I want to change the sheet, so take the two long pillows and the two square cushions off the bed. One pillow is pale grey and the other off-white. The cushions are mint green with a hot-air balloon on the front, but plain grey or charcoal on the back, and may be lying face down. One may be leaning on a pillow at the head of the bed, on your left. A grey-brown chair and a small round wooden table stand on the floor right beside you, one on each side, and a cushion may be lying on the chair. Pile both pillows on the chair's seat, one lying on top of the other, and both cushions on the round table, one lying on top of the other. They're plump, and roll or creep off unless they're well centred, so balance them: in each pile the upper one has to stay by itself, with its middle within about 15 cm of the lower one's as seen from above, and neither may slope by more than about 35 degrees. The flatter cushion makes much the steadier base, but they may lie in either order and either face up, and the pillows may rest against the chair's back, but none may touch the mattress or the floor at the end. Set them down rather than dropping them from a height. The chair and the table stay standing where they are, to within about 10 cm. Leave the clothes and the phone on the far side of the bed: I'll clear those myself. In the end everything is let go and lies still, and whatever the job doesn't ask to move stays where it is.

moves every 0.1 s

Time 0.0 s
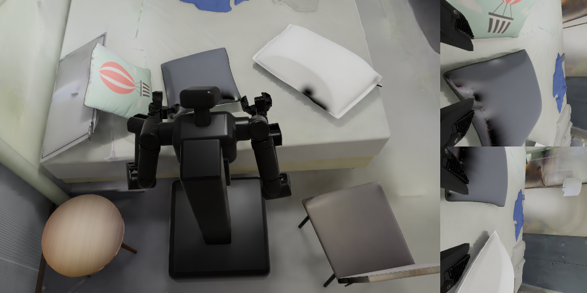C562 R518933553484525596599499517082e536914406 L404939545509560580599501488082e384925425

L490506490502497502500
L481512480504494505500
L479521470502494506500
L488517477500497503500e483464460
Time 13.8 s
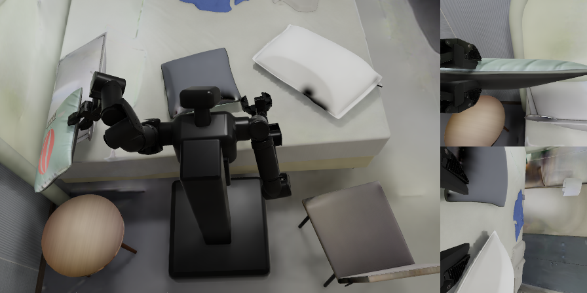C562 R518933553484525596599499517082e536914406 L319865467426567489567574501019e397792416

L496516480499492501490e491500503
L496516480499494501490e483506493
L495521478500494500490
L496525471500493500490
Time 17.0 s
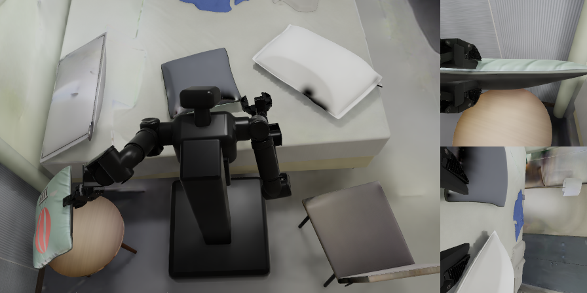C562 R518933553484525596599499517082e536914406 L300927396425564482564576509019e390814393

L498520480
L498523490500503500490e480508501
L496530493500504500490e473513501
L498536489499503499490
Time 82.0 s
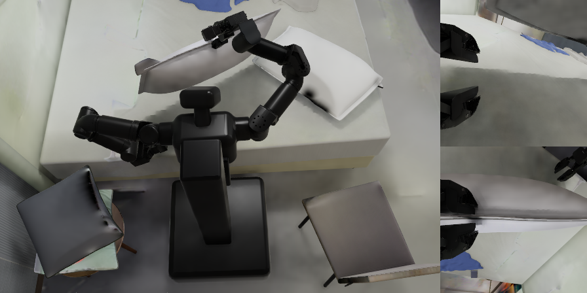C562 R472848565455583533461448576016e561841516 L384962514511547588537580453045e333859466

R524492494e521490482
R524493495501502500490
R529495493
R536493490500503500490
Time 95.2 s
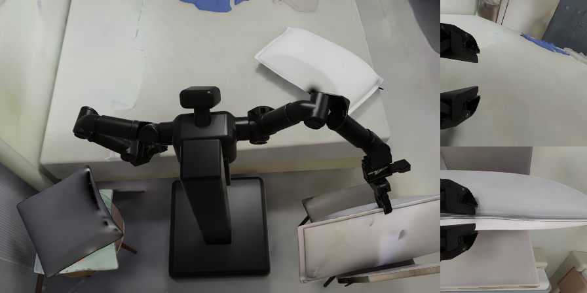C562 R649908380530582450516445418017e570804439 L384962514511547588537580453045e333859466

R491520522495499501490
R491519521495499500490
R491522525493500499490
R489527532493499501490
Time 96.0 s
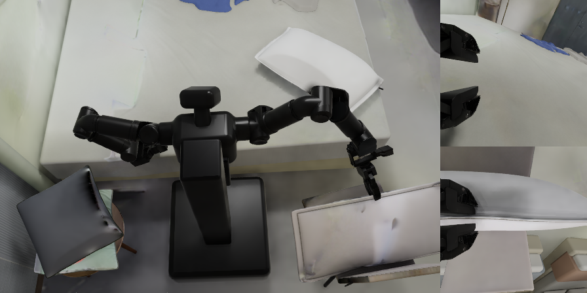C562 R646922398534569436512429430017e576808447 L384962514511547588537580453045e333859466

R487524521496499502490
R487525520495499502490
R486527521493500501490
R485532527492500501490
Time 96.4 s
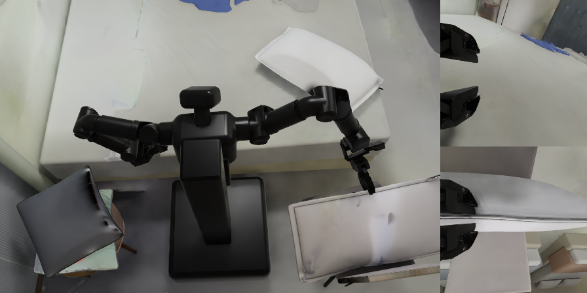C562 R644930407535562430511423437016e581814451 L384962514511547588537580453045e333859466

R486525519495500502490
R487526518495499502490
R488528519493500501490
R487533523492500501490
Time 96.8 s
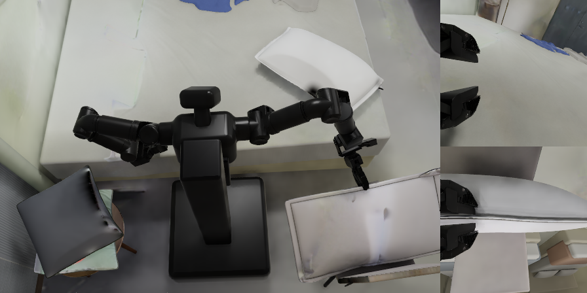C562 R642939415536555425510417445016e587823454 L384962514511547588537580453045e333859466

R489524516495500502490
R490523514496500502490
R491521513495500501490
R491522514496500501490
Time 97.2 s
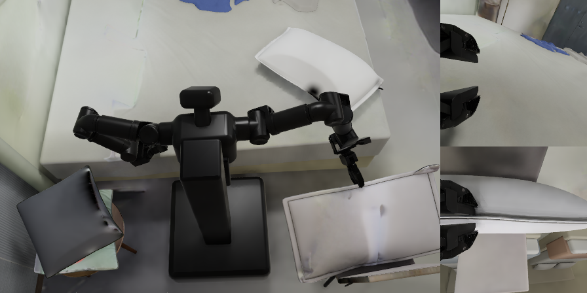C562 R640947421536549421509413451015e591834457 L384962514511547588537580453045e333859466

R492519512497500501490
R493514508
R493512507498500501490
R494511506
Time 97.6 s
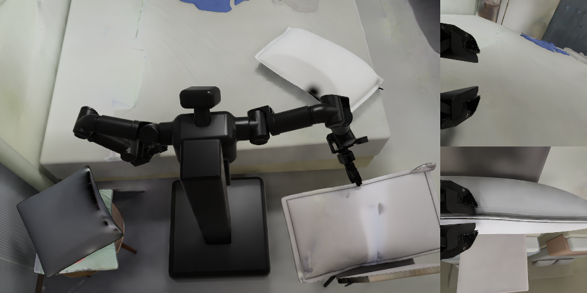C562 R639951424536546419508412454015e593840458 L384962514511547588537580453045e333859466

R494511506498500501490
R494510505
R494509505498499502490
R494509505
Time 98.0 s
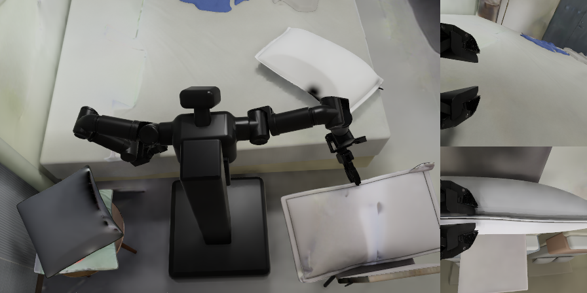C562 R639953425537544418508411456015e594844458 L384962514511547588537580453045e333859466

R494509505498500502490
R494507503
R494505502
R494504501
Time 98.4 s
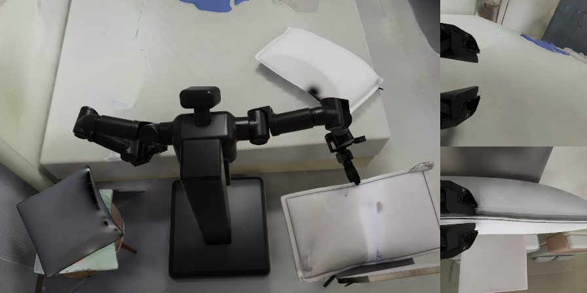C562 R639954426536543417508410457015e595846459 L384962514511547588537580453045e333859466

R494504501
R494504500
R494504500
R494503500
R495502500
R497501500
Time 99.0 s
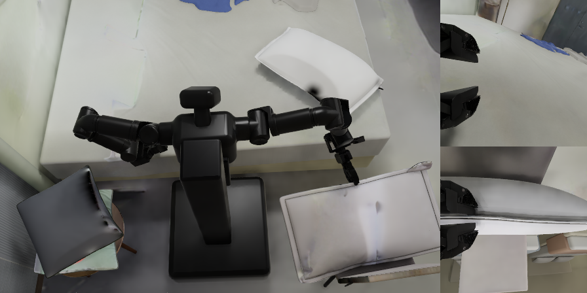C562 R638955426536543417509410457015e595846459 L384962514511547588537580453045e333859466

hold
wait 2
R500504500
R500507500
R501505500501500499531
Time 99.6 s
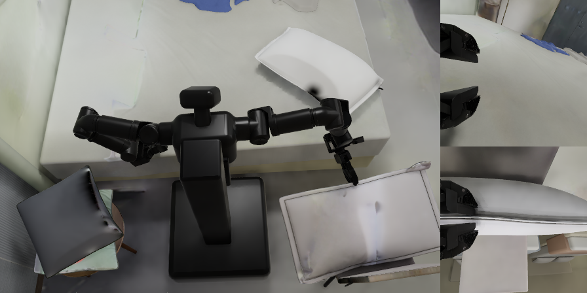C562 R637956426536543417509410457016e595847459 L384962514511547588537580453045e333859466

R501503500501500499531
R501503500501499500527
R500503501501499500513
R499502501501500500505
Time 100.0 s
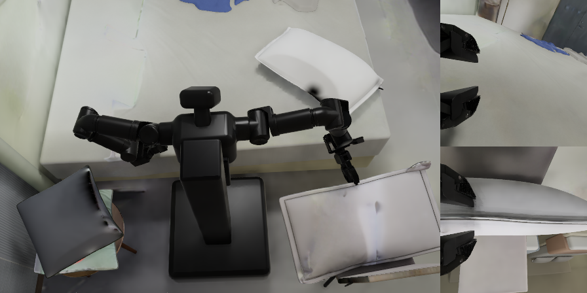C562 R638957426537543418509410457044e595847459 L384962514511547588537580453045e333859466

R500502501
hold
hold
hold
R495494509
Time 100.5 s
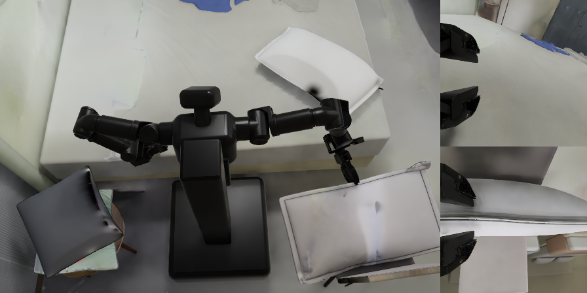C562 R637956426537543417509410457045e595847459 L384962514511547588537580453045e333859466

R491488518
R488482530
R486479535
R488480536502497503500
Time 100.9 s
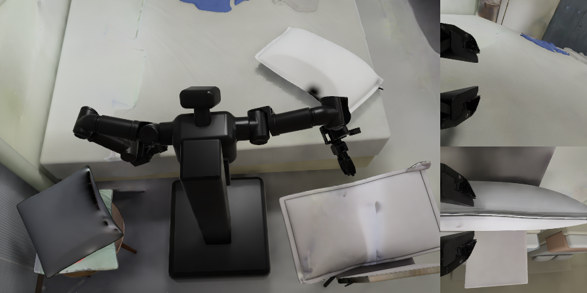C562 R633949437537543417509410457045e594842459 L384962514511547588537580453045e333859466

R490483535504495505500
R491483533504494506500e494479507
R495491532505490508500e493478509
R500498529506485510500
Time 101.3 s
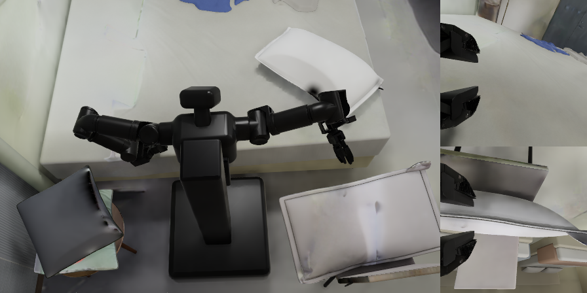C562 R630944450541552425524415453045e592835460 L384962514511547588537580453045e333859466

R500504526507484510500
R500506525507484509500
R499510525506483509500
R500511526506482508500
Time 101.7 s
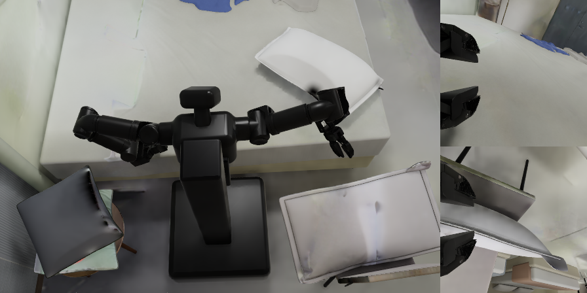C562 R631948460550564442546423455045e590831460 L384962514511547588537580453045e333859466

R498512528506482506500e498494503
R497512529505482505500e498496504
R494514530505481505500
R492515532505481504500
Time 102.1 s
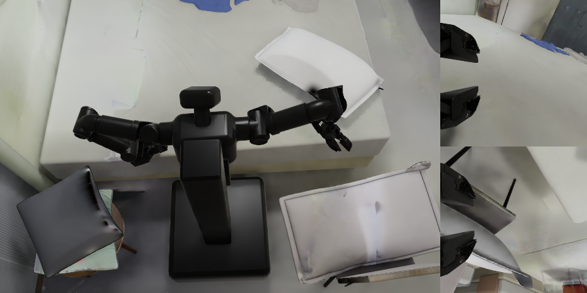C562 R630953472559572463562430464045e590830461 L384962514511547588537580453045e333859466

R493510520503490502500
R492509521504491501500
R493510530505486500500
R490510526504488502500
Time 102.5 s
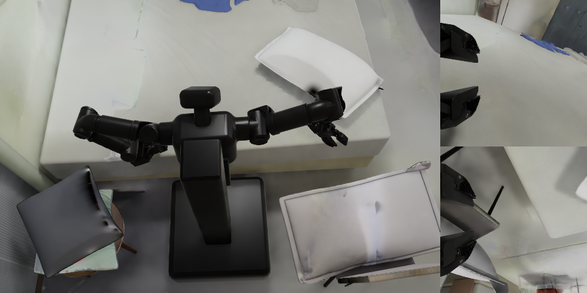C562 R628957482563574477569433472045e591832461 L384962514511547588537580453045e333859466

R489509526504489501500
R490509531505486499500
R488510527504488500500
R487508525504489499500
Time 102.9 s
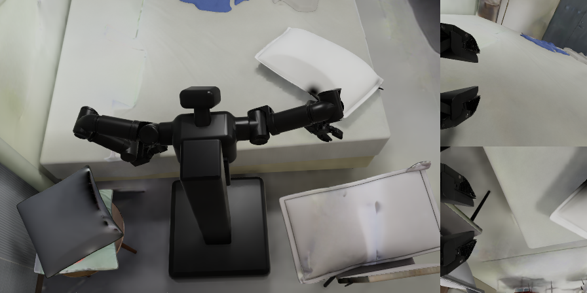C562 R624960493567574493572433481045e592836462 L384962514511547588537580453045e333859466

R486508531504486498500
R485508526503488499500
R486506525504488498500
R485506530504486496500
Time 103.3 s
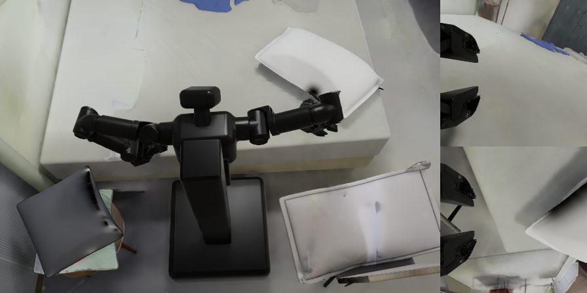C562 R619963505570571510572431491045e593841463 L384962514511547588537580453045e333859466

R485506524503489497500
R484505524503489497505
R483503528504486495505
R484504521503489497500
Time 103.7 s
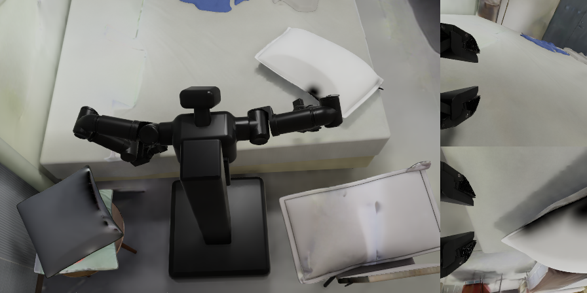C562 R613965515570566526569427500048e595849464 L384962514511547588537580453045e333859466

R484503521503489496500
R482501528504485494500
R484503519503490497500
R485501518503490495500
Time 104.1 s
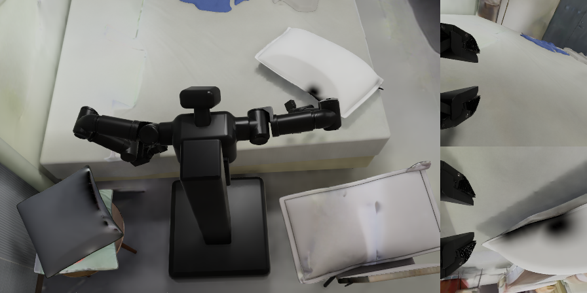C562 R607965525569559541562422508049e595856464 L384962514511547588537580453045e333859466

R482499526504485492500
R485502516503490496500
R485500516503491495500
R481498524505486491500
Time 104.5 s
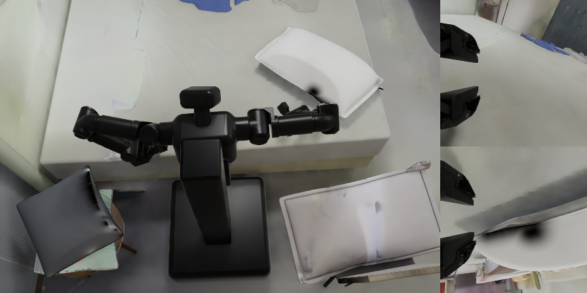C562 R600965534565550557552416513049e595864464 L384962514511547588537580453045e333859466

R476499526506485490500
R478498524506486489500
R477498523505486488500
R478497522506486488500
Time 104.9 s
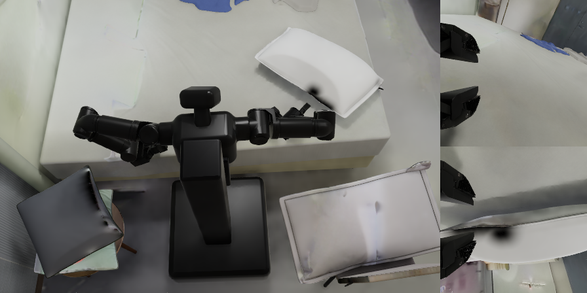C562 R591963544558533574534407515049e593876463 L384962514511547588537580453045e333859466

R487498513504492493500
R489499510503494494500
R487495515504493492500
R486497513504493492500e493522494
